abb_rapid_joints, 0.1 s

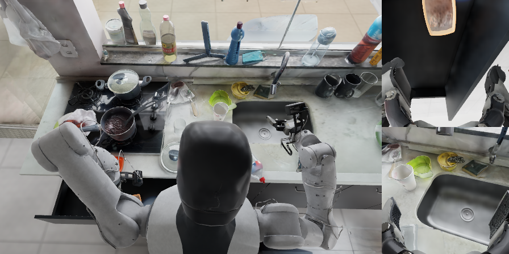R joints -82 -43 120 -131 -25 1 62, 456 -333 275, 92 29 -28, 30 -95 -1, 120. L joints -65 -61 114 -134 24 -15 -6, 169 378 -9, -14 -1 -99, -97 -22 14, 101. Camera -100 27 1103, 50 2 -87, 3 -100 -1
T_ROB_R: MoveAbsJ [-82.2,-42.5,119.6,-130.9,-25.3,1.0,62.3], vmax, fine, tool0;
T_ROB_R: g_MoveTo 120.2;
T_ROB_L: MoveAbsJ [-64.6,-60.8,113.9,-133.9,24.1,-14.6,-5.7], vmax, fine, tool0;
T_ROB_L: g_MoveTo 100.6;

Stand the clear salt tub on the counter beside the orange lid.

T_ROB_L: MoveAbsJ [-51.5,-48.4,114.2,-128.1,34.6,-3.7,-0.7], vmax, fine, tool0;
T_ROB_L: g_MoveTo 100.3;
